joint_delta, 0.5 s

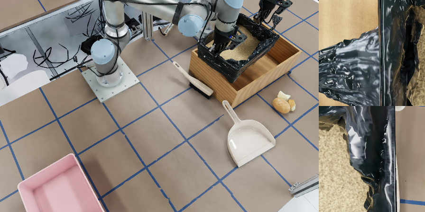R joints 122 -84 92 -98 -91 26, 387 18 273, 0 0 -100, 10 -100 0, 7. L joints -74 -67 -116 -87 90 9, 350 333 273, 0 0 -100, 10 -99 0, 7. Camera 872 -635 1098, -43 30 -85, 57 82 0

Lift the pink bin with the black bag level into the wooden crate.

R538534466501504564493 L561485506509501591493
